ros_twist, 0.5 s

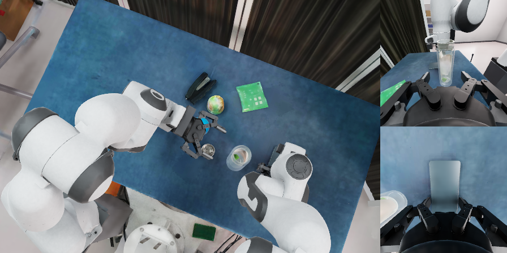R 457 -237 13, 0 0 -100, 15 -99 0, 76. L 430 -19 130, 7 -94 -33, -100 -7 0, 85. Camera 218 -64 1473, 16 11 -98, 53 -85 -1

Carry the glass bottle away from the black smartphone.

right_twist: {linear: {x: 0.000, y: -0.001, z: 0.119}, angular: {x: 0.00, y: 0.00, z: -0.24}}
right_gripper: {position: 0.085}
left_twist: {linear: {x: 0.002, y: -0.073, z: -0.027}, angular: {x: 0.01, y: 0.00, z: 0.01}}
left_gripper: {position: 0.085}
